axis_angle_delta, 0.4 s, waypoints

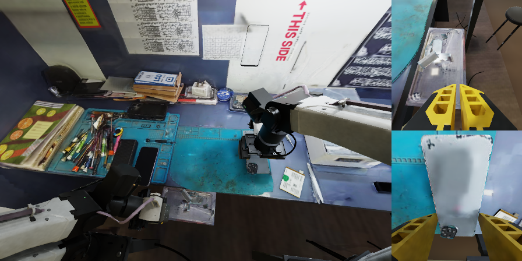R 297 -151 53, 5 -1 -100, 6 -100 1, 67. L 109 127 -2, 0 -70 -72, -100 -1 1, 4. Camera 56 -2 560, 53 9 -84, 10 -99 -5

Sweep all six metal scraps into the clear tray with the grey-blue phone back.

right position: 0.3 -0.1 -0.6; rotation: 0.13 0.98 0.15 2.4; gripper: 4.7
left position: 0.0 0.0 0.0; rotation: 0.92 -0.24 0.30 0.1; gripper: 0.0
